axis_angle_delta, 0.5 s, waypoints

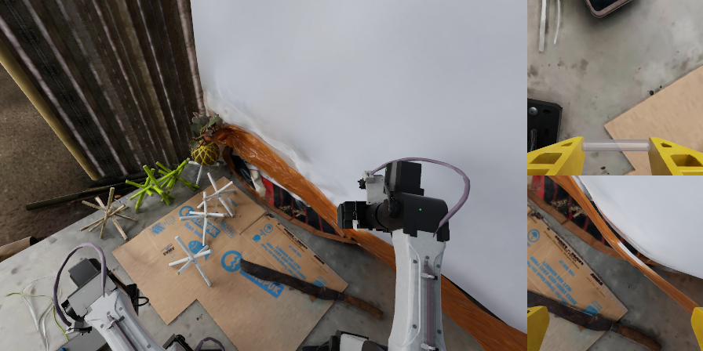R 278 -260 318, 49 -3 -87, -2 -100 2, 94. L 100 346 136, 2 15 -99, 97 23 6, 40. Camera -57 23 887, 64 -4 -77, -3 -100 3

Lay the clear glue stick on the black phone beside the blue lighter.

right rotation: 0.07 -0.98 0.16 0.1; gripper: 9.4
left position: -3.7 11.1 -6.0; rotation: 0.02 0.28 0.96 12.0; gripper: 3.0
